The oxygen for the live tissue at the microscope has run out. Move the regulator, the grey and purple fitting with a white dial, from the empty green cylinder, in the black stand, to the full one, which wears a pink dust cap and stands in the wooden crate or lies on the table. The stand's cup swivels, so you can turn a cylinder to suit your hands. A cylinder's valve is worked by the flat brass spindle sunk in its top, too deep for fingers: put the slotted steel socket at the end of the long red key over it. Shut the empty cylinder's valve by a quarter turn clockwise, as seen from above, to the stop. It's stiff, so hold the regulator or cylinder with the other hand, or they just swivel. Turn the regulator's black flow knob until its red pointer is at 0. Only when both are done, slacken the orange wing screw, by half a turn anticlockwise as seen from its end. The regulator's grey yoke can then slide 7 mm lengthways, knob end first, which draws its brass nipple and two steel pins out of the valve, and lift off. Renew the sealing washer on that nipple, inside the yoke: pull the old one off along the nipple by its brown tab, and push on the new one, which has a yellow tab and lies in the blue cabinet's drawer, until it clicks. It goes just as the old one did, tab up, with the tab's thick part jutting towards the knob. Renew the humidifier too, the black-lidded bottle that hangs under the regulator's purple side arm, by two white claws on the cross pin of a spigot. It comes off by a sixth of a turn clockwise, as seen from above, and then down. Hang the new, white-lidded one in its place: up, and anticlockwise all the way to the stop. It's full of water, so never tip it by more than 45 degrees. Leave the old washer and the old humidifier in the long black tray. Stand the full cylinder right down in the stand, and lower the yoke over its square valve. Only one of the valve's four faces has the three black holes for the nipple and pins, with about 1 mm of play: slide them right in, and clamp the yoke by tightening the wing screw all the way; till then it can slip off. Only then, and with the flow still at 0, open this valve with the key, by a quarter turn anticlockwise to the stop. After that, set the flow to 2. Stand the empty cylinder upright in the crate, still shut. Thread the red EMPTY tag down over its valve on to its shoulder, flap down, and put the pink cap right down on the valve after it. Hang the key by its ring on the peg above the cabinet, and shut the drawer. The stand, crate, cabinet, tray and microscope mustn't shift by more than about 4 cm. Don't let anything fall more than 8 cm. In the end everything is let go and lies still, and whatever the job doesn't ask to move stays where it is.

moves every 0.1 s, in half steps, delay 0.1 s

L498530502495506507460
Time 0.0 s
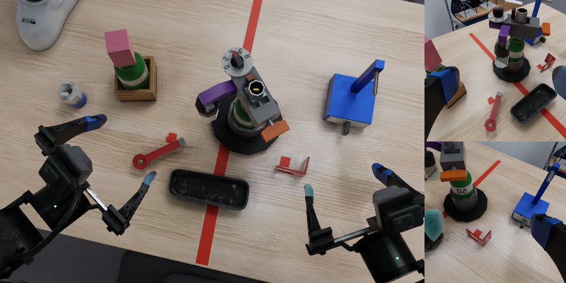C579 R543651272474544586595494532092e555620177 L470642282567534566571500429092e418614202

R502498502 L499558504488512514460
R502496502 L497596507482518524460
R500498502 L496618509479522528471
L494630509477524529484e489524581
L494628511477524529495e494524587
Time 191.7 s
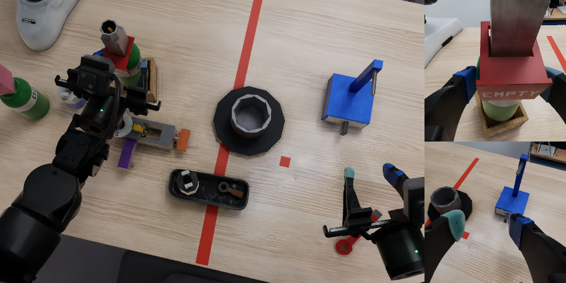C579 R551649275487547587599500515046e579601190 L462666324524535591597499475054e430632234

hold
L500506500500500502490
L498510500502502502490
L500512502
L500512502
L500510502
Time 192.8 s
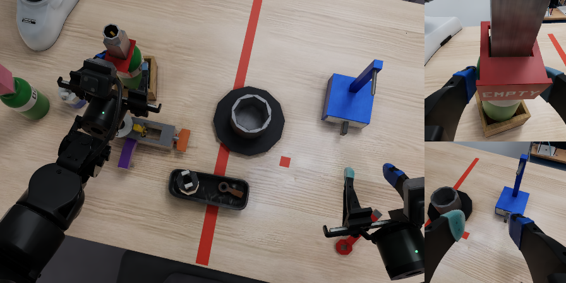C579 R551649275487547587599500515046e579601190 L462669324525533591597500474054e432633235

hold
L500512500
L500522500
L500530502
L500532502500502500490
L500530502
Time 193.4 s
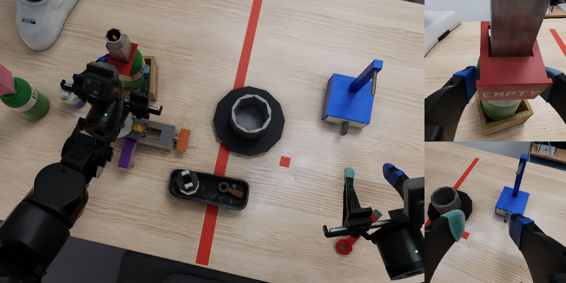C579 R551649275487547587599500515046e579601190 L462674324525534591596500474054e433634236

L498526502500502502490
L498520502
L498516502
L500508502500500500519
L500502502500500500519
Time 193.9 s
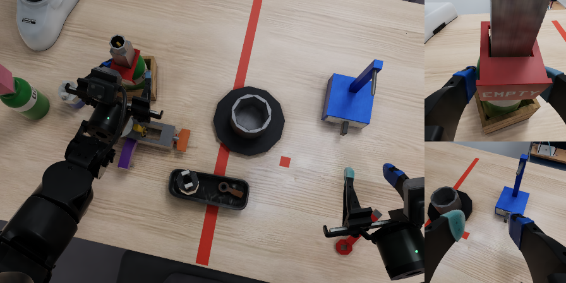C579 R551649275487547587599500515046e579601190 L462679324526534590596501472054e436635238

L498504500498500500516
L495516493494500501500
L494518491494500501500
L495516493492498503500
L497514492494498503500
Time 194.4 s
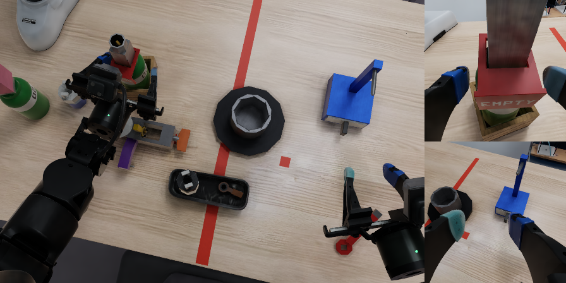C579 R551649275487547587599500515046e579601190 L462677326527532591596500472072e436634239

L497508494
L497508496
L500504498
hold
hold
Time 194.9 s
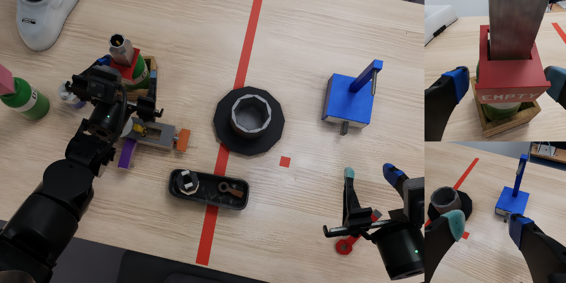C579 R551649275487547587599500515046e579601190 L462679325526533591596501472072e436634237

hold
L493492475
L485482452
L456482437500492500500
L431480435502482500500
L402492445500468502500
L383500461502458502500
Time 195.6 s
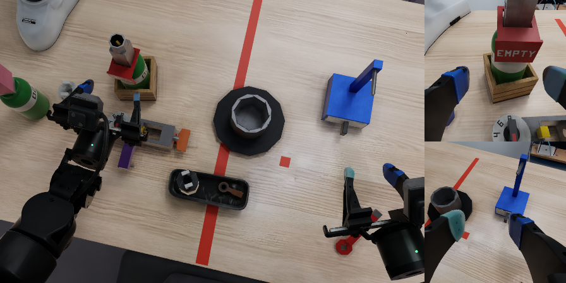C579 R551649275487547587599500515046e579601190 L452676312518534592598500481072e429632226

L372504469505454503500
L370508467503454504500
L384510466500458502500
L401508471502462502500
L431506480502474502500
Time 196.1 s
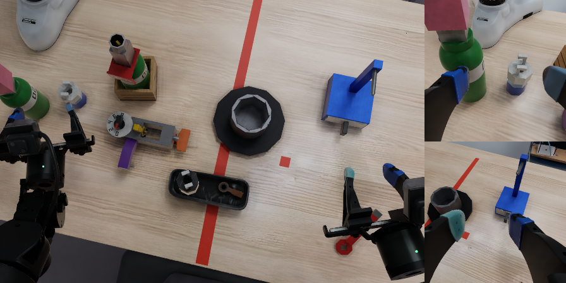C579 R551649275487547587599500515046e579601190 L423677304481531593598501519072e428630218

L450506485500482502500
L476502492500492500500
L491500498
hold
hold
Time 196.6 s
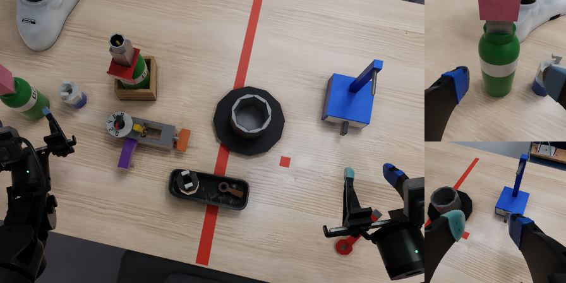C579 R551649275487547587599500515046e579601190 L415678301471530591596501529072e428631218

hold
L491508518
L484516535
L482518548502498500500
L483518550
L489516541
L494512532
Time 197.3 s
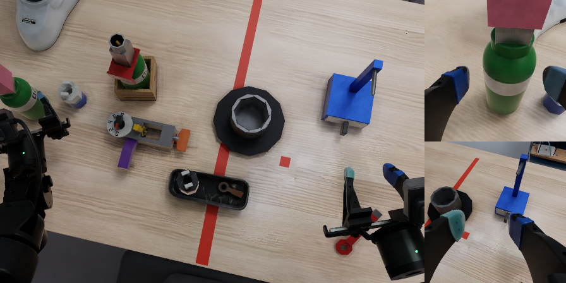C579 R551649275487547587599500515046e579601190 L410681310470530590595501532072e430633227

L499508516500502498460
L501502508500502500460
L500500500500500502460
L498500498500498500460
L498500498500498500460
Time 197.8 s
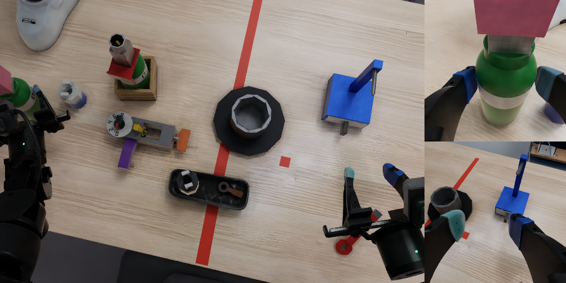C579 R551649275487547587599500515046e579601190 L410683313471530591595500530054e431633231

L498500500500500500460
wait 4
L500484500
L500466500
L500456502
L500448510507502503490
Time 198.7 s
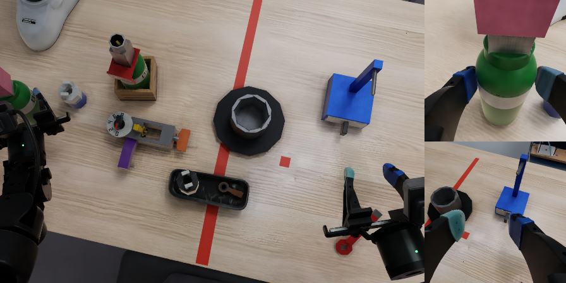C579 R551649275487547587599500515046e579601190 L410682311471535589595500531054e430632228

L518434501511510504490
L538428483511518502490
L566418463509528502490
L587408455511536502490
L615414473513546502490
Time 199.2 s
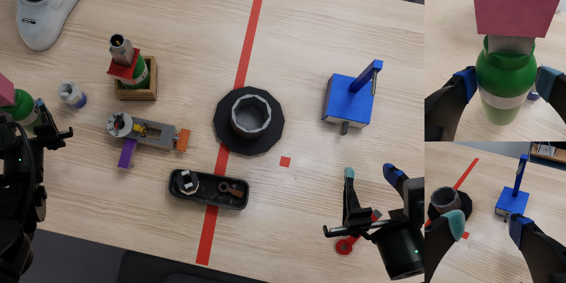C579 R551649275487547587599500515046e579601190 L419671303481536591598500520054e423627217

L630432488510550500490
L641454504510552498490
L643466512510554498490
L644472518510554498490
L642470521512552498490
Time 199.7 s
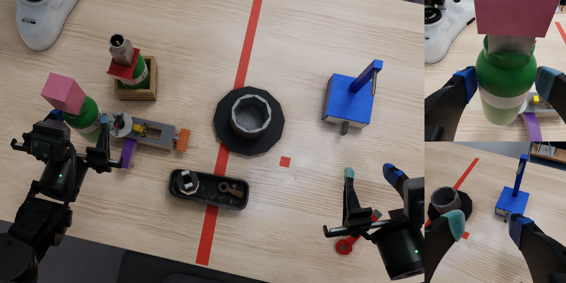C579 R551649275487547587599500515046e579601190 L450664300520536591598500478054e420623214

L642470521511552496490
L640472521509552496490
L642474519509552496490
L641472517509550494490
L641472517509550492490
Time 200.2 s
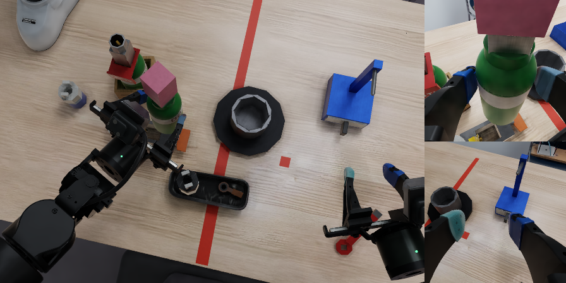C579 R551649275487547587599500515046e579601190 L484663303558535574579500438054e425629228

L641472517509550492490
L627474515507544495490
L612476514507540495490
L571490511507526495490
L540500509507512493490e536506518
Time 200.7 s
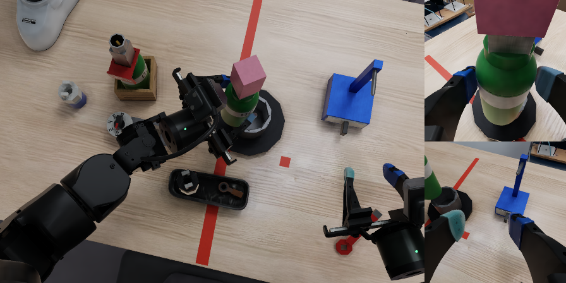C579 R551649275487547587599500515046e579601190 L513663305581534547550501413054e437634243

L517498505505504493490e519506503
L513482504502502491490
L511472504504502491490
L511472504504502491490
L511472504504502491490
L511472504504502491490
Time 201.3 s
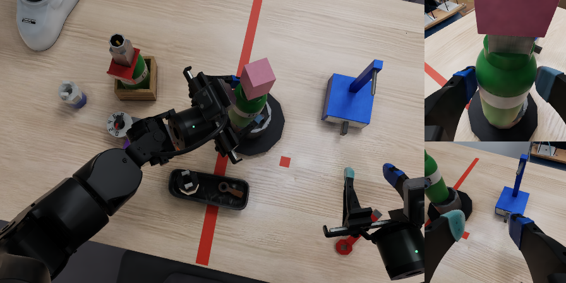C579 R551649275487547587599500515046e579601190 L515666306582535545548501412054e441634245

L509476504505500493490
L507484503503500495490
L504492501
L502496502
hold
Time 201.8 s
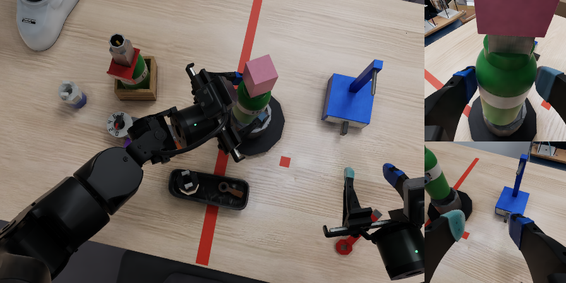C579 R551649275487547587599500515046e579601190 L516663306584532545547501412054e441634246

hold
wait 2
L506506497500504498490
L513510492502508498490
L511516492500506502490
L505516493
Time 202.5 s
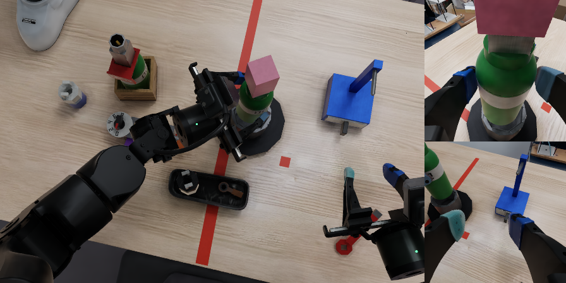C579 R551649275487547587599500515046e579601190 L518663306585530543545501411054e442634246

L500510498
L500506498
L502504498
L502504498
L502504498
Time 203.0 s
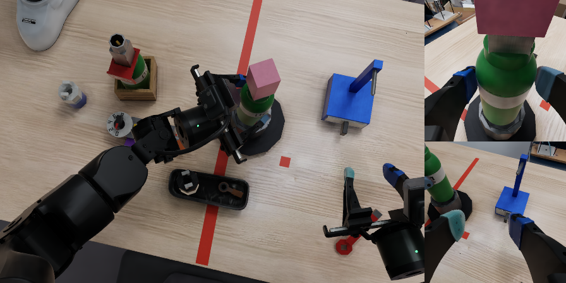C579 R551649275487547587599500515046e579601190 L518665305585530542544501410054e443634246

hold
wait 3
L500504500
L498510500502500498490
L498512500
L498514500
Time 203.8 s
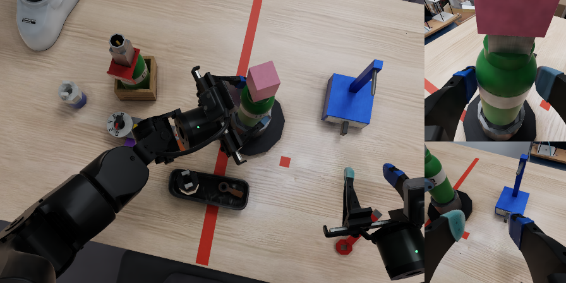C579 R551649275487547587599500515046e579601190 L518666305586529542544501410054e443635247

L500510500
L500508502
L500508502
L498508500
L498508500
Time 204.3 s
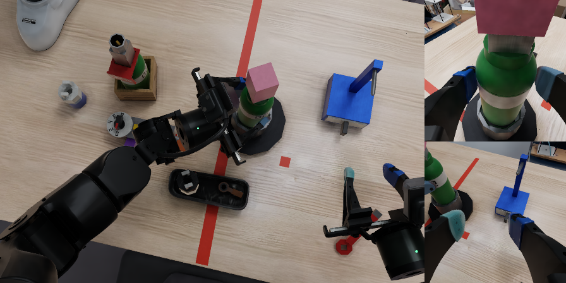C579 R551649275487547587599500515046e579601190 L518667305586528542544501410054e444635247

L498508498
L498508498
L498508500
L498508500
L498506500
L498506500
L498506500
L498506500
L498504500
hold
L498514500
L498526500
L500538500
L498542498
L498532498498502498490
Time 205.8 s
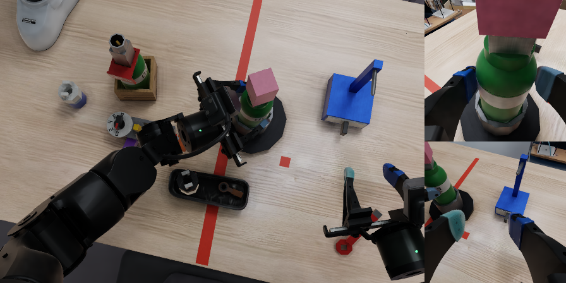C579 R551649275487547587599500515046e579601190 L518673305585530543544502410054e447635248

L500526500
L500520500
L500514500
L500504500502500498519
L500502500500500500519
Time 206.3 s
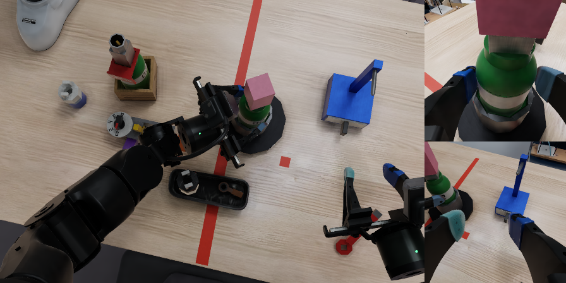C579 R551649275487547587599500515046e579601190 L518679306586530542544501410055e451635250

L500500498500502500516
L497502494
L497504494
L497506494
L497504494
L497502496
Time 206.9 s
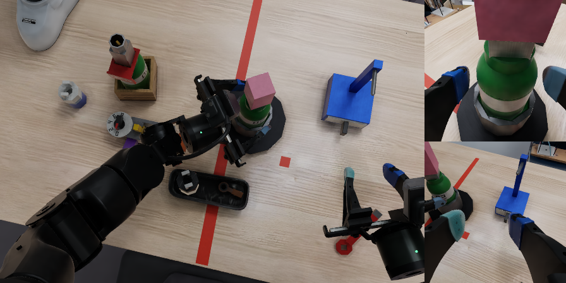C579 R551649275487547587599500515046e579601190 L519678306586529543544502410072e451634250

hold
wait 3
L480490491
L464478482
L449462479
L449444479500502498500
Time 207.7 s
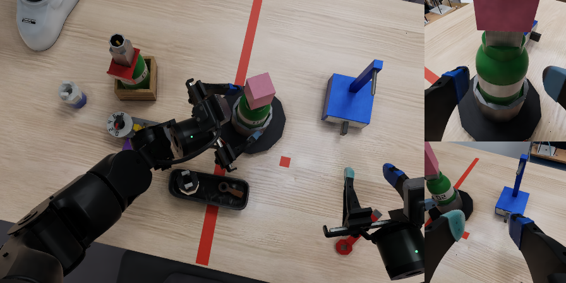C579 R551649275487547587599500515046e579601190 L514676303586531542543501410072e445634248

L463420488498508502487
L478400500499512506487
L491396508501514504492
L494412509501514504500
L496436509503510504500
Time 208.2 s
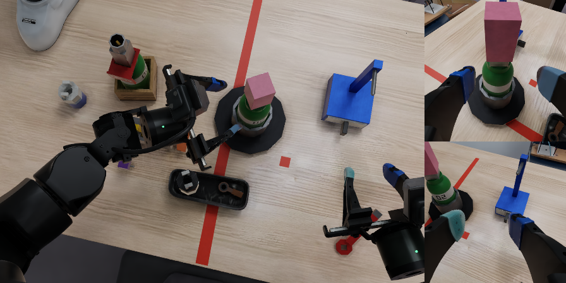C579 R551649275487547587599500515046e579601190 L506658301587536533536499407059e430630244

L498452509502506502500e476474525
L499476504e483480519
L499492504
hold
hold
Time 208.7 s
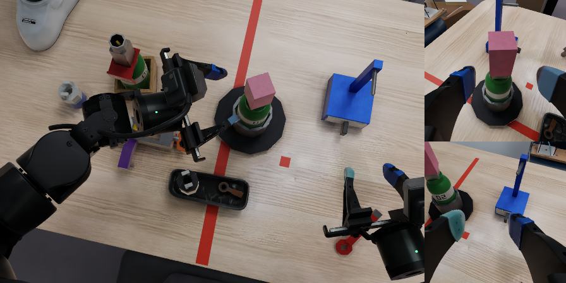C579 R551649275487547587599500515046e579601190 L506650302588537529531500405059e427626248

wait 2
L518506509
L537512512500496502500
L552516515
L552516515
L541514515e531502525
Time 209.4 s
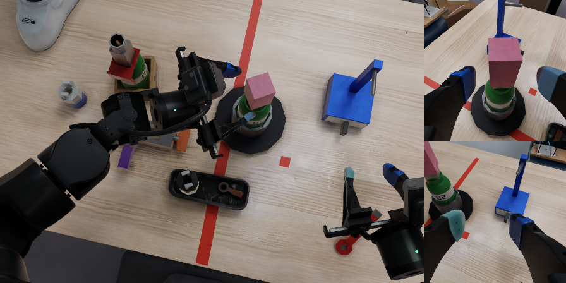C579 R551649275487547587599500515046e579601190 L512653304587538531533500406059e432628250

L531510513e522498522
L518504507502500498492
L509498502502500498492
L504498501500500498484
L504498499500500498484
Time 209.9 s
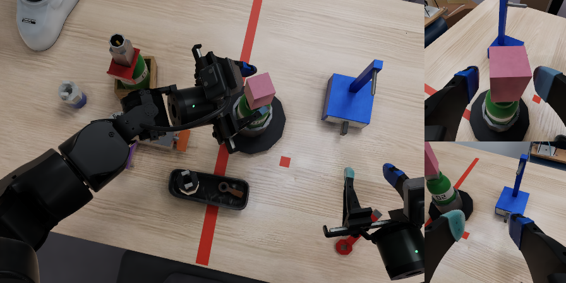C579 R551649275487547587599500515046e579601190 L517655306587538531533501406049e436629254

L504498499500500498484
L504496499500500498484
L500496502502500500484
L500498502502500500484
L500498502500500500492
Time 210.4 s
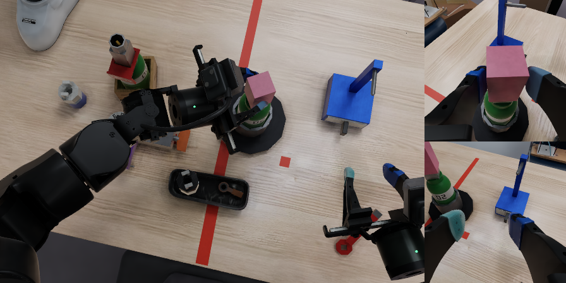C579 R551649275487547587599500515046e579601190 L517656305587538531533500406034e436629254

L500498502500500500492
L500498502500500500492
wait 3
L500490500
L500482500
L500474502
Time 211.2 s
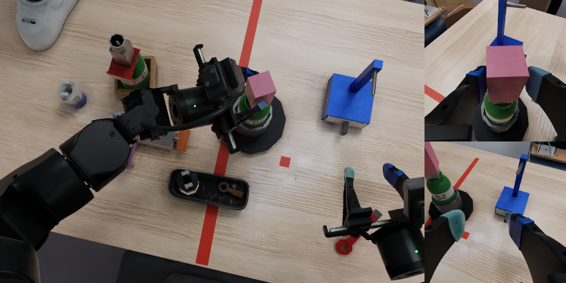C579 R551649275487547587599500515046e579601190 L518655305587539530533500406034e436629254

L498472502
L498468500
L498464500
L498460500
L498460500
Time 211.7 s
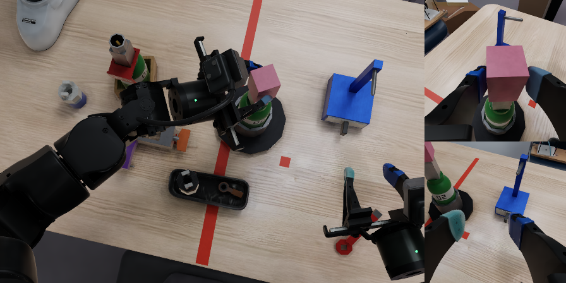C579 R551649275487547587599500515046e579601190 L518648305587538530533500406034e435628255

L498460500e486484513
L498462500e486484513
L498470498
L497478496
L496488499
